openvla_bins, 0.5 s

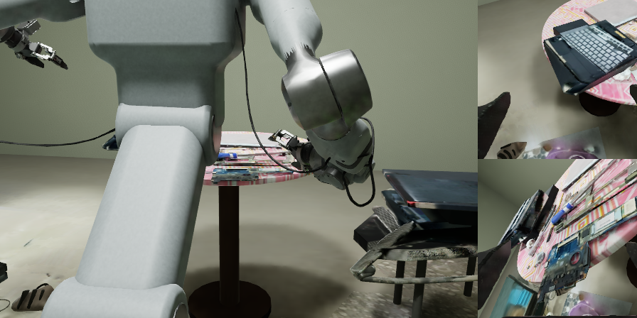R 113 -21 1235, -43 -5 90, 65 67 35, 100. L -538 -267 1325, 42 37 83, 86 14 -50, 100. Camera 386, 0 -97 -25

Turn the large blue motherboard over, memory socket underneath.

120 134 129 126 129 138 255 128 128 128 128 128 128 255
